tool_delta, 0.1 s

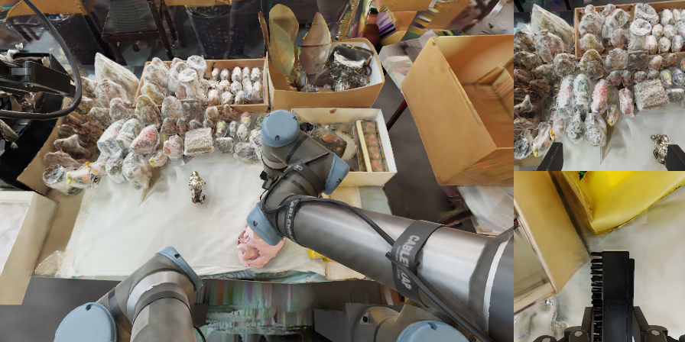R 48 709 331, 4 100 8, -44 9 -89, 35. L -359 316 315, 2 87 48, 100 1 -6, 88. Camera 750, -1 89 45, 100 2 0

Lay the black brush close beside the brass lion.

R404581493500498479477
